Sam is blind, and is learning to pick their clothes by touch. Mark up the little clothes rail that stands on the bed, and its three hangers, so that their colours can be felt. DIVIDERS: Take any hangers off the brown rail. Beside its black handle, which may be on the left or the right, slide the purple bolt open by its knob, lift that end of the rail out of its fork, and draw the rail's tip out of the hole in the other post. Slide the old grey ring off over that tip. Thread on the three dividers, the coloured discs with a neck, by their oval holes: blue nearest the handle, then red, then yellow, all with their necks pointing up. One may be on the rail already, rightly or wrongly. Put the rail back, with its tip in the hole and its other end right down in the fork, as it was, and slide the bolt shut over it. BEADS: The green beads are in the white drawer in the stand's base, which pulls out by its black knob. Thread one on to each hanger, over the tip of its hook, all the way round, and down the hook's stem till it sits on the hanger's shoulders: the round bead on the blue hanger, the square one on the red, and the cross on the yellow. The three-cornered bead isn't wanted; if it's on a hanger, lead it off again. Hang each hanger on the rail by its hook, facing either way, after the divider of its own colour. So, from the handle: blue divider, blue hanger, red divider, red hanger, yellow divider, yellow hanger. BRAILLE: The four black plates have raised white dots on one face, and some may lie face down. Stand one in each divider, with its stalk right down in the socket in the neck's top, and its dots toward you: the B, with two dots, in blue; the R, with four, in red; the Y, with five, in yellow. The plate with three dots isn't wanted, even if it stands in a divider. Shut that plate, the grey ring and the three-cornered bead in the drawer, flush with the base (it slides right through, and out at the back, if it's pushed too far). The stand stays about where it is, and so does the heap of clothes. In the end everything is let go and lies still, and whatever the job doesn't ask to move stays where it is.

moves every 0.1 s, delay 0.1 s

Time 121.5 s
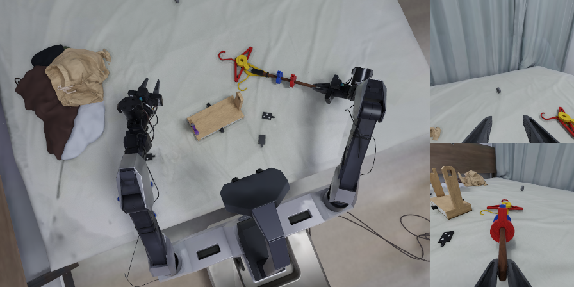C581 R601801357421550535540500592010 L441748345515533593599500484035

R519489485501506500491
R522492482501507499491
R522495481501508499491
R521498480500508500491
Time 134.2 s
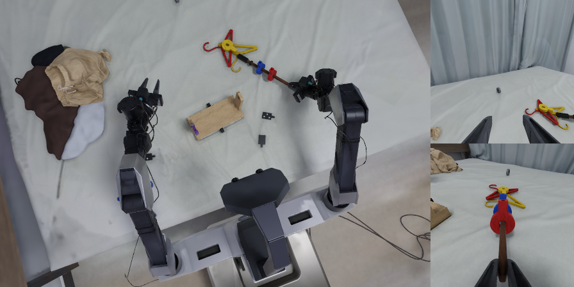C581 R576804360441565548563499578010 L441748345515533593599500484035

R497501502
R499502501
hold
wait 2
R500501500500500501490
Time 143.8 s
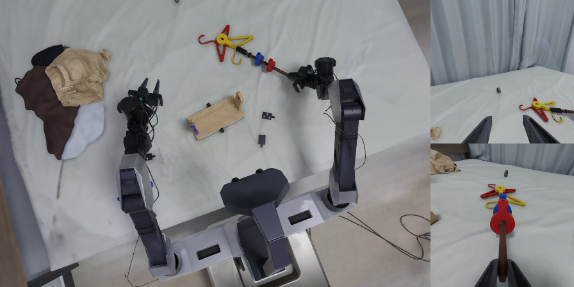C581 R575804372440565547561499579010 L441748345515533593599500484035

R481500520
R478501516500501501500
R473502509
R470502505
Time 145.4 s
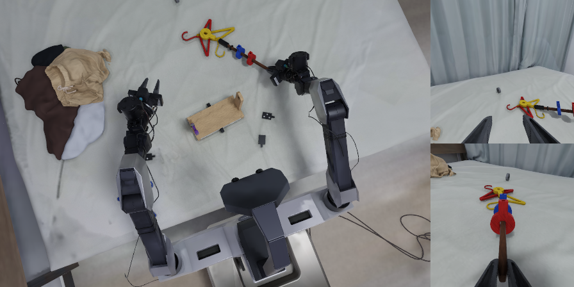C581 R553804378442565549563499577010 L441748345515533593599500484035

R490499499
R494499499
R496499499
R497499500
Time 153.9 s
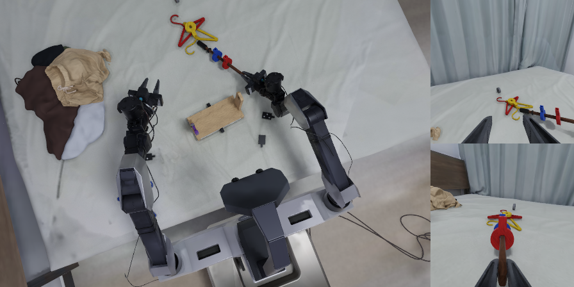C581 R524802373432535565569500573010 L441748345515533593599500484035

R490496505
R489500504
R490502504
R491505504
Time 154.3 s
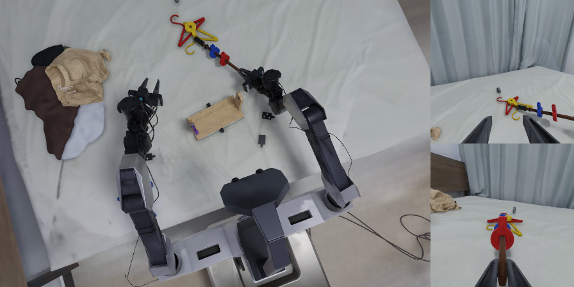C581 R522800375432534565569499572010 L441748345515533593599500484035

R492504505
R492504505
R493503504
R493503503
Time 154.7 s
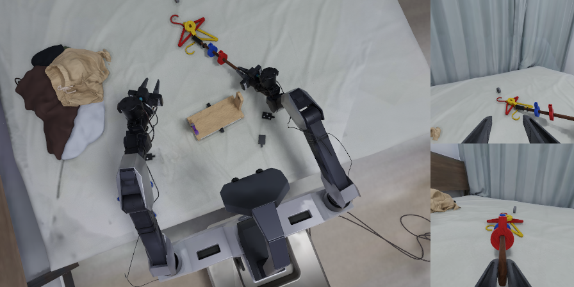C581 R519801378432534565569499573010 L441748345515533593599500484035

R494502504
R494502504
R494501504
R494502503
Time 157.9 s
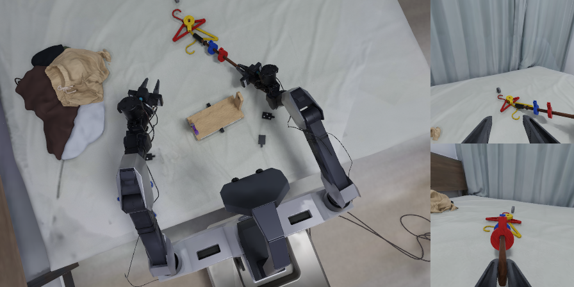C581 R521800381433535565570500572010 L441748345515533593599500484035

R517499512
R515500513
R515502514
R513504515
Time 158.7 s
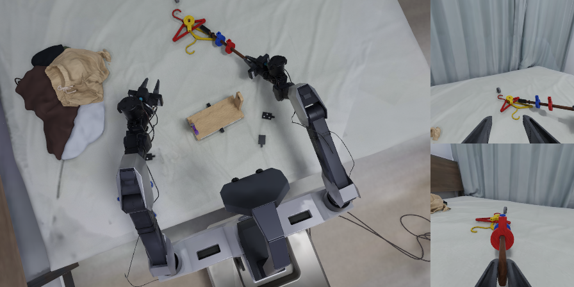C581 R528800391433534566570500571010 L441748345515533593599500484035

R496505505
R495503504
R495501505
R494501504
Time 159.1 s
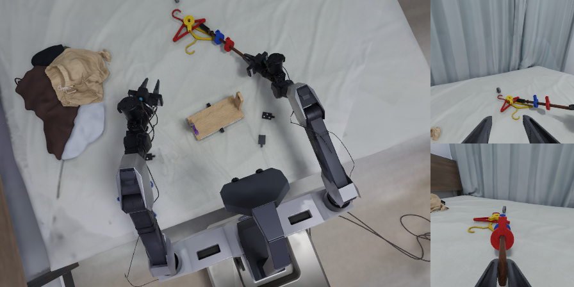C581 R527802393433534566570500571010 L441748345515533593599500484035

R494501504
R494501504
R495501504
R495501504
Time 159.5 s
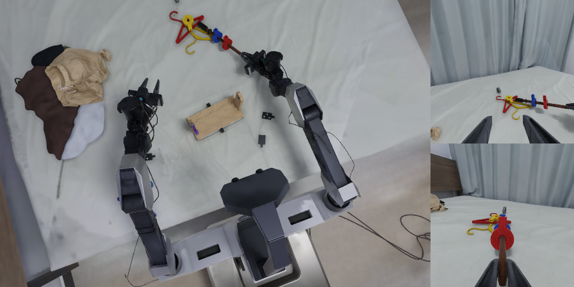C581 R525801395433534566570500571010 L441748345515533593599500484035

R494501504
R494502504
R494502504
R495502503
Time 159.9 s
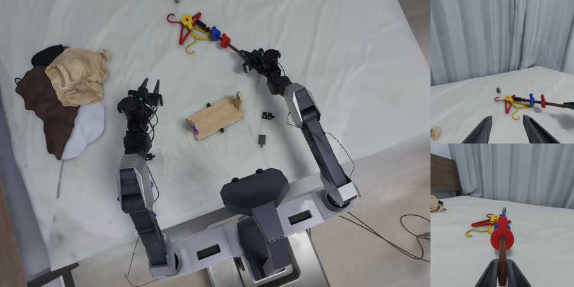C581 R523801397433534566571500571010 L441748345515533593599500484035

R496502502
R497502501
R499502500
hold
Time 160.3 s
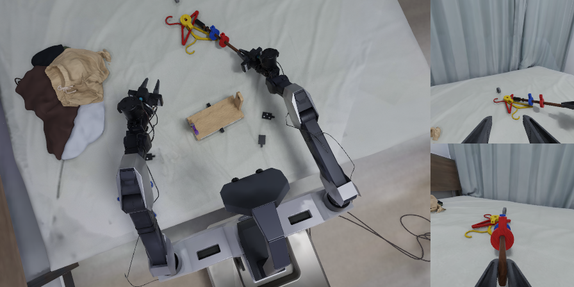C581 R521801398433534566571500571010 L441748345515533593599500484035

hold
hold
R504497499
R508494498501498500491
R513490498501497500491
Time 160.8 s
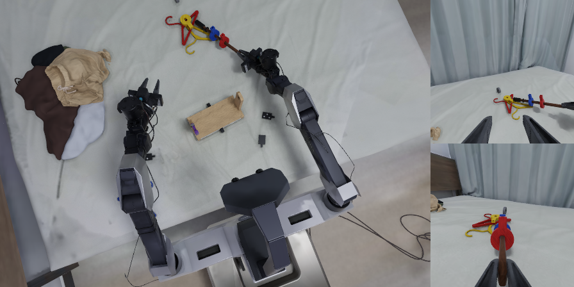C581 R521802397433534566570500572010 L441748345515533593599500484035

R517488500501497500491
R520488502501497500491
R520489502501497500491
R520490501501496499491
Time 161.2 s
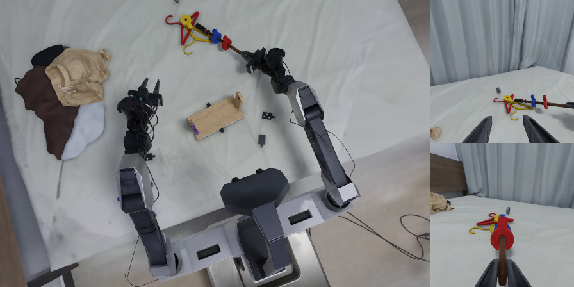C581 R526800395429535561566501576010 L441748345515533593599500484035

R520491501501495499491
R520490502500495499491
R520491503500495499491
R520495502500493499491
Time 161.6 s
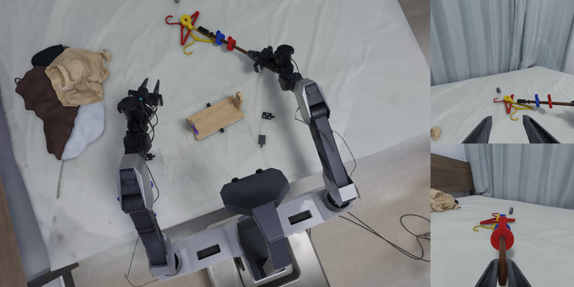C581 R532798395424535555559501581010 L441748345515533593599500484035

R521499502500492498491
R516503503500496498491
R511508502499499499491
R505510500
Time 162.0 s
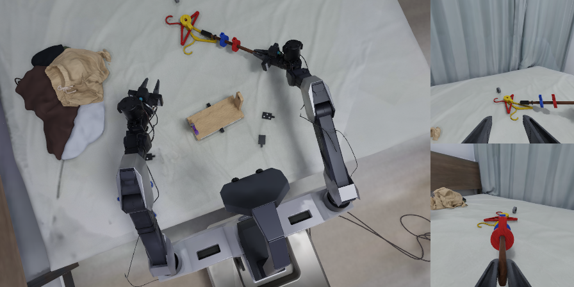C581 R538797395421537549552500585010 L441748345515533593599500484035

R503509500
R502508501
R502510500
R505507499501500500491
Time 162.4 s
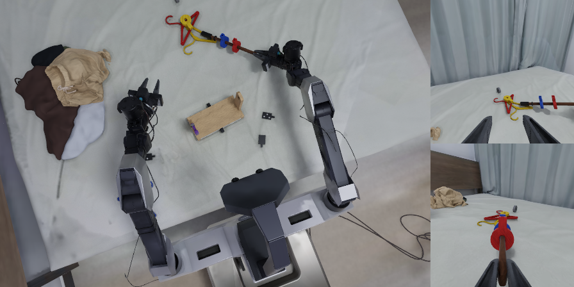C581 R538799395420536548552500586010 L441748345515533593599500484035

R508506498
R510504498499499499491
R513504499
R514503499
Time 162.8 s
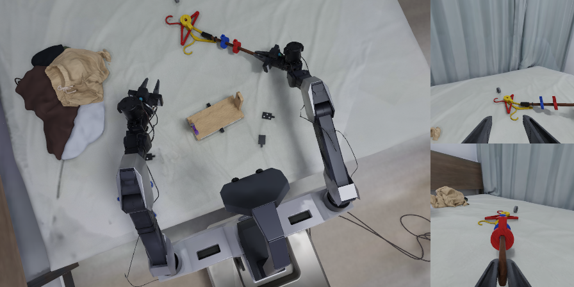C581 R539800394419535547550499586010 L441748345515533593599500484035

R514502500500500500491
R513501501
R513501501500499499491
R510501501
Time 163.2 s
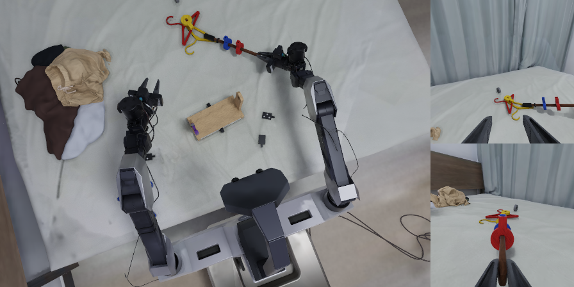C581 R543801394419535546549499587010 L441748345515533593599500484035

R510501500
R510502499
R510502500
R509502500
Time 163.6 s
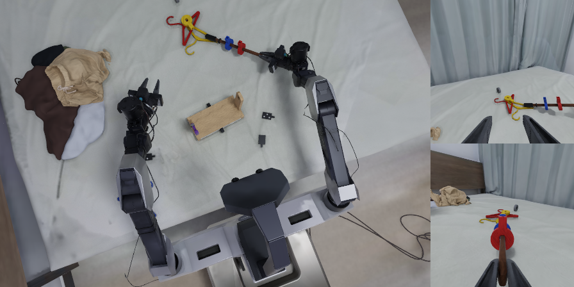C581 R545800394418536546549499587010 L441748345515533593599500484035

R509502500
R508502500
R507503500
R505503501
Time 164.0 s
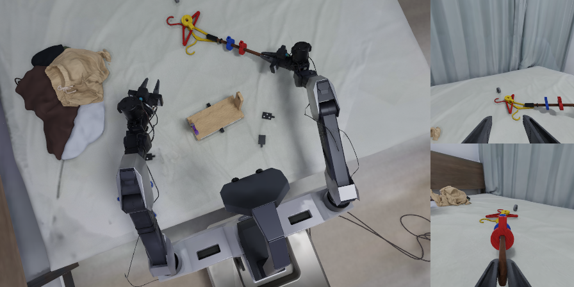C581 R546800394418536546548499587010 L441748345515533593599500484035

R505502501
R505503500
R505503500
R504502501
R503502500
R502502500
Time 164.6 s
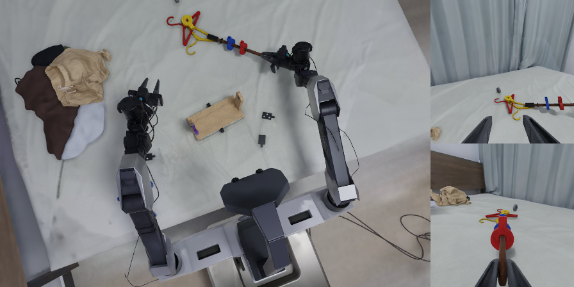C581 R547800394418536546548499587010 L441748345515533593599500484035

R502502500
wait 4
R501501499
R503500499
R505500498
R505500497
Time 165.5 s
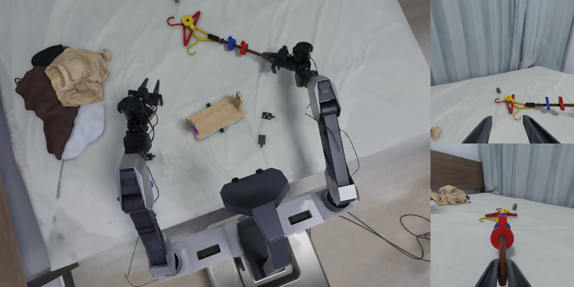C581 R548801393419536546549499587009 L441748345515533593599500484035

R505499497
R505499497
R505499497
R505499497
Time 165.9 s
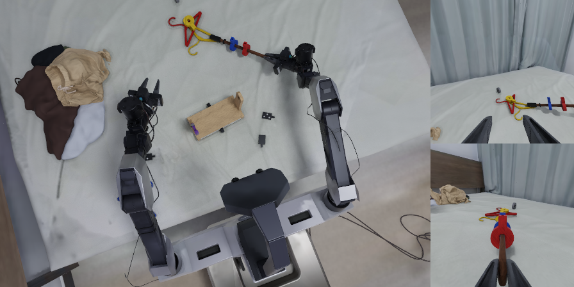C581 R550802392419536546549499587009 L441748345515533593599500484035

R504498497
R503498497
R501498498
R500498499
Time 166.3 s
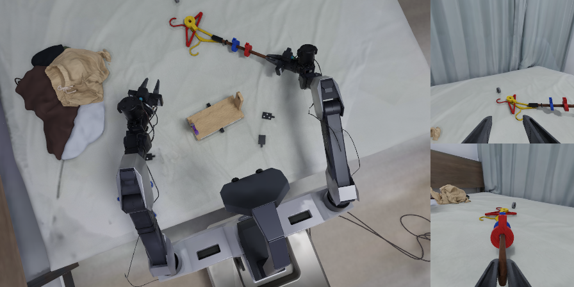C581 R552802391419537546549499587010 L441748345515533593599500484035

R499498499
R498498499
R498498500
R499498500
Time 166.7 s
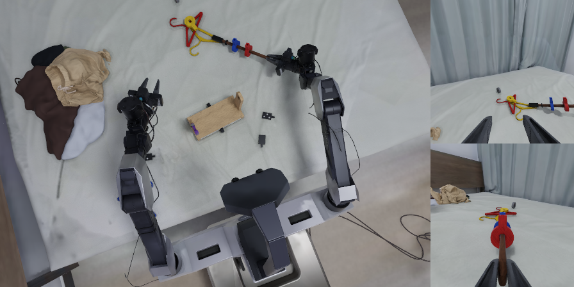C581 R552802391419537546549499587010 L441748345515533593599500484035

R499498500
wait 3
R497497497
R496495495
R497492492500501500491
R498491489500502500491
R497491487500502500491
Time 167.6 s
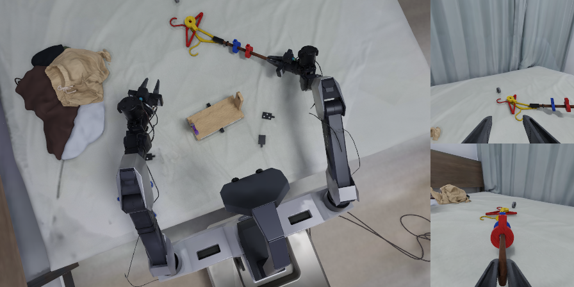C581 R553801389420537547550500586010 L441748345515533593599500484035

R497492486500502500491
R498493486501502500491
R498494486
R498496487501502501491
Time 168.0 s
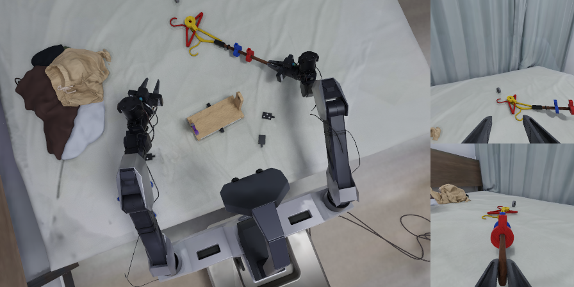C581 R553800383422539549553500585010 L441748345515533593599500484035

R499498487
R499503488501502501491
R499508491500503500491
R500506498
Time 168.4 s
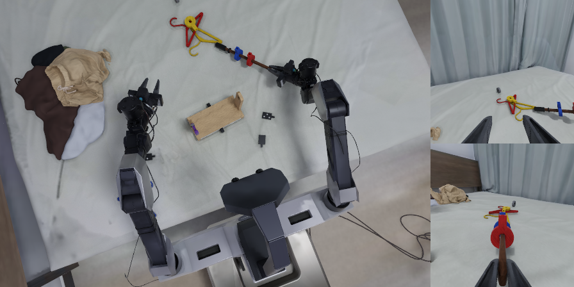C581 R554801378423538551556500583010 L441748345515533593599500484035

R501503503
R502501507
R503501509
R505501511
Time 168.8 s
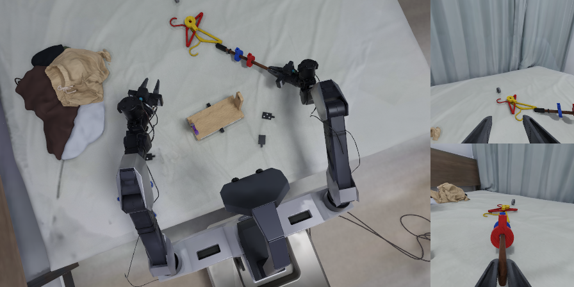C581 R554802379423539551556500583010 L441748345515533593599500484035

R506501513
R505500513
R505501513
R505501513
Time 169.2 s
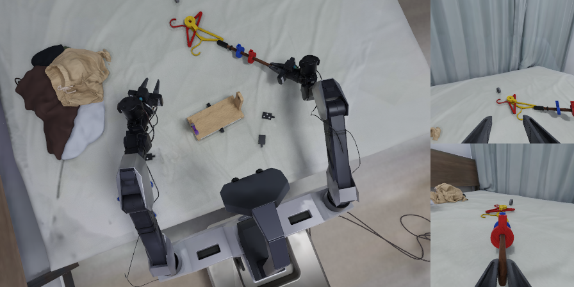C581 R556802383423539551556501583010 L441748345515533593599500484035

R505501513
R504500514
R503501513
R502501509
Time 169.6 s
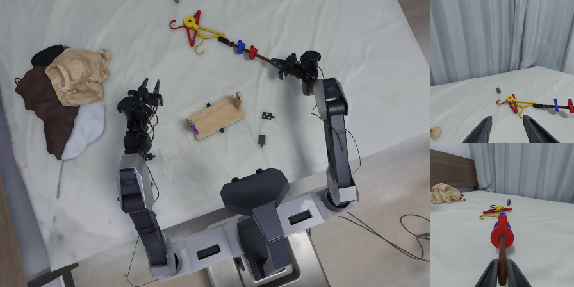C581 R557802388423539552556501583010 L441748345515533593599500484035

R502501507501501501491
R502501507
R502500509
R501500507
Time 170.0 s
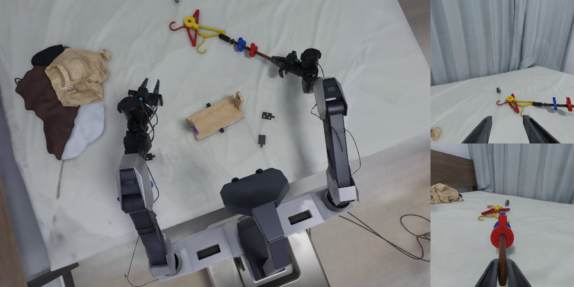C581 R557803390424538552556500583010 L441748345515533593599500484035

R501500507500501500491
R501500507
R501499506
R501500504
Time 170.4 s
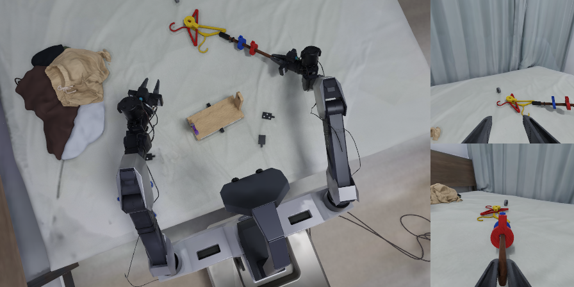C581 R558803392424538552557501582010 L441748345515533593599500484035

R501500502
R501500502
R501500502
R501500502
hold
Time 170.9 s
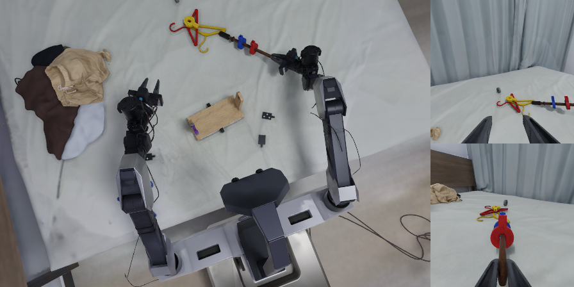C581 R558803393424538552557501582010 L441748345515533593599500484035

hold
R497496497
R494493493501501500491
R487490490
R482488489501500501491
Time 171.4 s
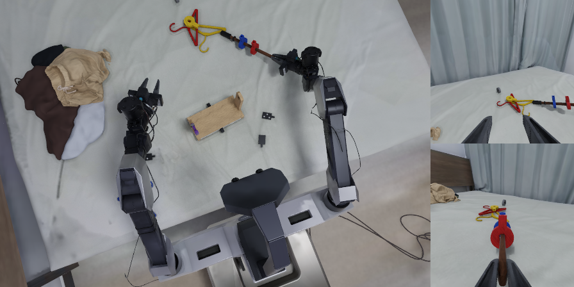C581 R558802392425538554559500581010 L441748345515533593599500484035

R477488489501500501491
R477489490502501501491
R477491491
R476493492501500501491
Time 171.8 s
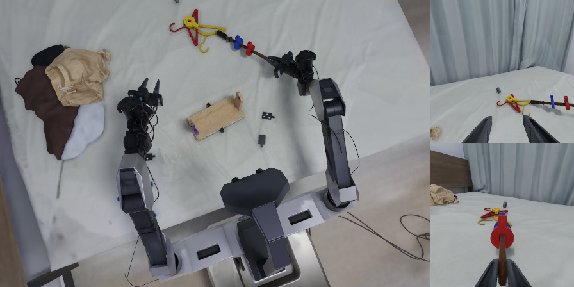C581 R552800389427538557561500579010 L441748345515533593599500484035

R476494493501501501491
R476494493
R476496493501500501491
R476498493500501501491
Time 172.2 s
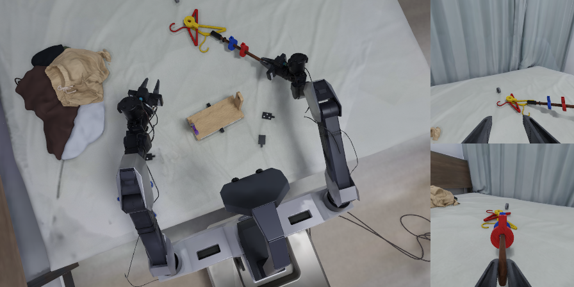C581 R544799387428537558563499578010 L441748345515533593599500484035

R475497494500501501491
R475496495501500502491
R475497496501500502491
R476499496501501501491
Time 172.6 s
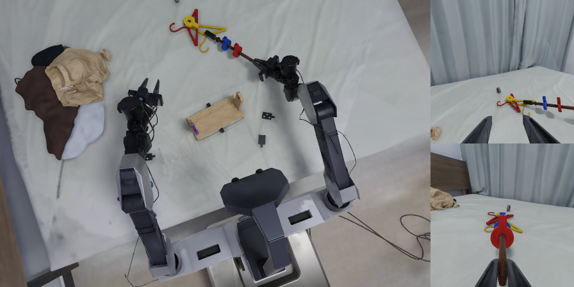C581 R537798385429536560565500576010 L441748345515533593599500484035

R476500495
R475500495500500501491
R475499497500501501491
R475500497
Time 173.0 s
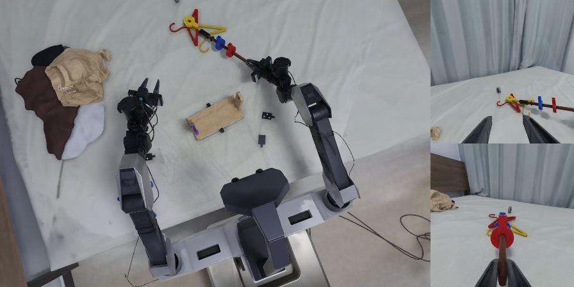C581 R529798385430535563567500574010 L441748345515533593599500484035

R475500497501501500491
R476501497
R475501497500501501491
R475501498
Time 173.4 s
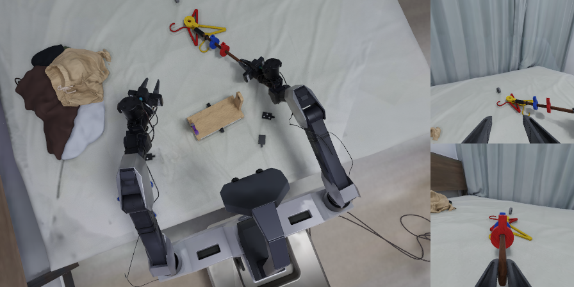C581 R521798385432535565569499572010 L441748345515533593599500484035

R475501498500500501491
R476502499500501501491
R476503499
R476503499500501501491
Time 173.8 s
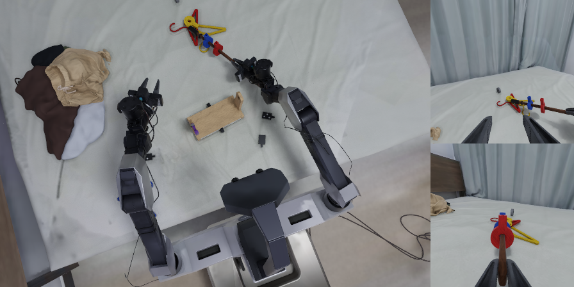C581 R514799386434534567571500571010 L441748345515533593599500484035

R477503500
R477504501501501500491
R484503500
R487506499500500500491
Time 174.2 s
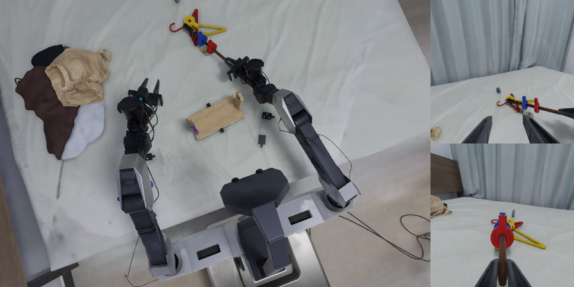C581 R507800388435533569573499569010 L441748345515533593599500484035

R488507501499501500491
R490504501
R495503500500500501491
R500501501500501500491
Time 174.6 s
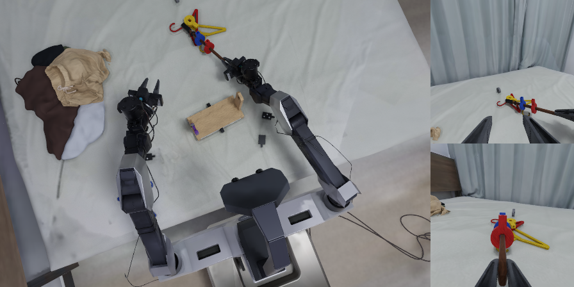C581 R504801389436534569574500568010 L441748345515533593599500484035

R501500501
R501499502
R501499502500501500491
R503500503
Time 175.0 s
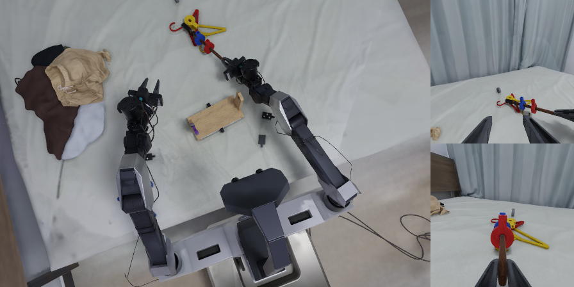C581 R504802389437534570574500567010 L441748345515533593599500484035

R504500504
R504500504500501500491
R503500503
hold
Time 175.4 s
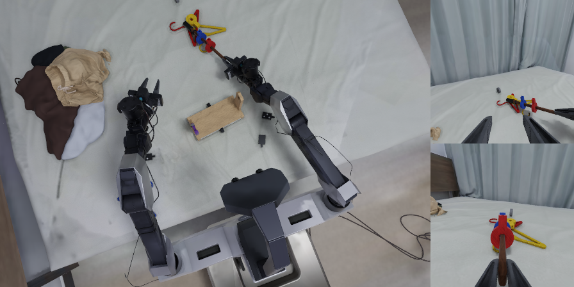C581 R505802390438533571575500566010 L441748345515533593599500484035

hold
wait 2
R500499500500501500491
R499499500
R499499501501502500491
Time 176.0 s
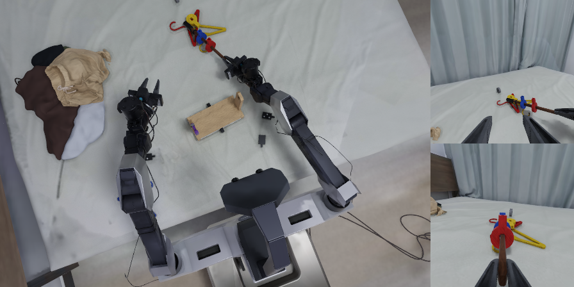C581 R505801391438533571575500566010 L441748345515533593599500484035

R498499501500502500491
hold
R498500499
R498500498
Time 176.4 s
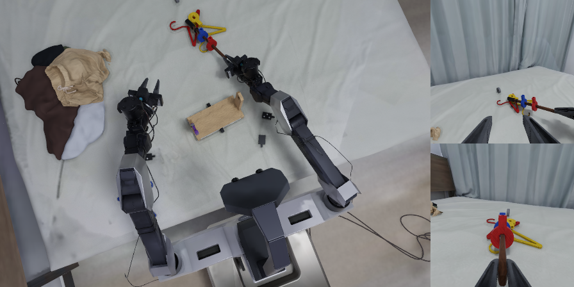C581 R506801392440534573577500564010 L441748345515533593599500484035

R498500498
R498499499
R498499499
hold
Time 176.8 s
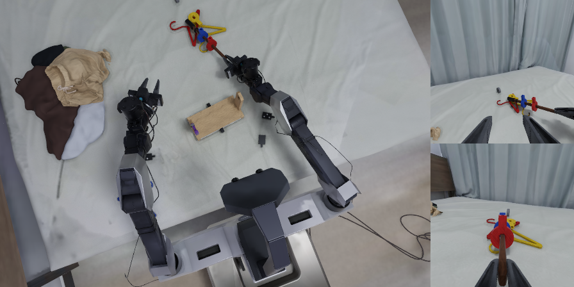C581 R506801392440533573577500564010 L441748345515533593599500484035

R503497497
R508493495501498500491
R514489493
R518488492501497500491
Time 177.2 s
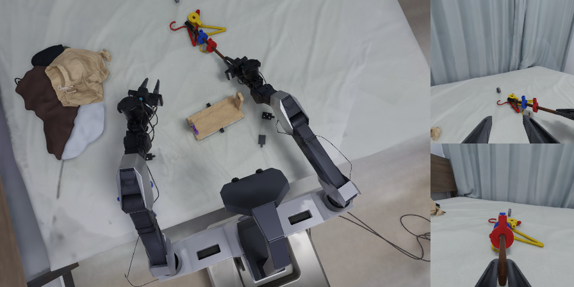C581 R506801389439533572576500565010 L441748345515533593599500484035

R523487495501498499491
R524487496501498499491
R524488496501498499491
R524489496501498500491
